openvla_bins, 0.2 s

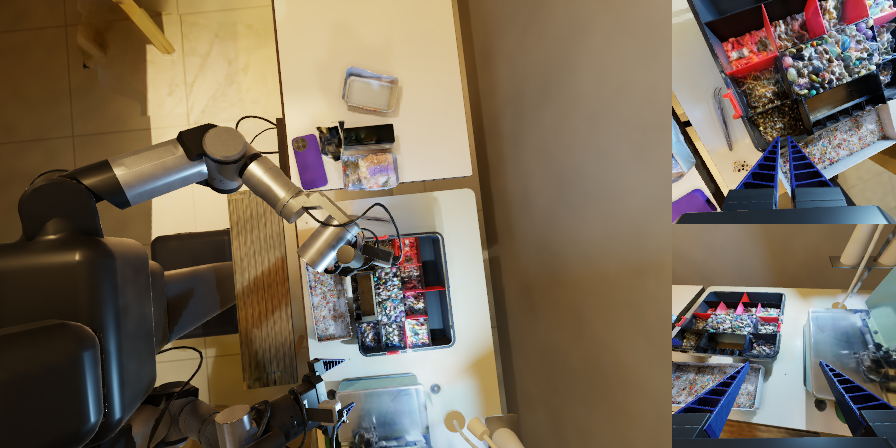R 27 384 859, 79 -15 60, 21 98 -4, 103. L 54 86 955, 28 22 93, -25 96 -15, 14. Camera 1039, 0 -5 -100

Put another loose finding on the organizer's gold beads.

128 128 128 128 128 128 255 103 111 118 135 116 128 38
